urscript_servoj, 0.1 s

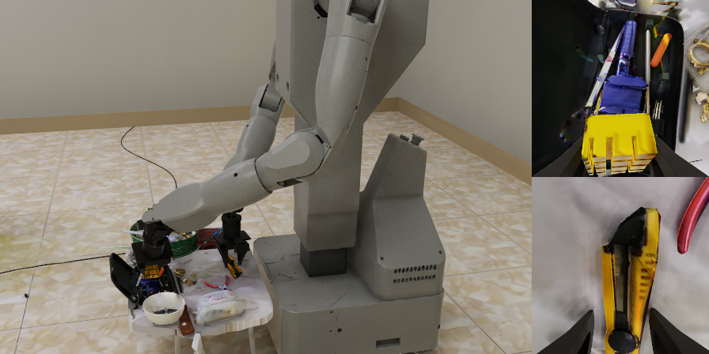R joints -10 -23 68 74 37 -38 46, 286 -28 15, -1 4 -100, 99 16 0, 43. L joints 19 20 -41 -57 -17 11 49, 541 93 91, 11 -49 -86, -98 -21 0, 45. Torso joints -485. Base. Camera 554 1694 937, -20 -92 -34, -98 21 0
servoj([-0.1832, -0.4058, 1.1886, 1.2992, 0.6452, -0.6630, 0.8069]) # right
rq_move(132) # right
servoj([0.3282, 0.3554, -0.7116, -0.9922, -0.2881, 0.1873, 0.8505]) # left
rq_move(127) # left
set_torso([-0.485])
set_base([0.000, 0.000, 0.0000])

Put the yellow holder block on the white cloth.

servoj([-0.1829, -0.4058, 1.1871, 1.2992, 0.6452, -0.6630, 0.8069]) # right
rq_move(130) # right
servoj([0.3282, 0.3554, -0.7109, -0.9922, -0.2853, 0.1885, 0.8513]) # left
rq_move(147) # left
set_base([0.000, 0.000, 0.0004])
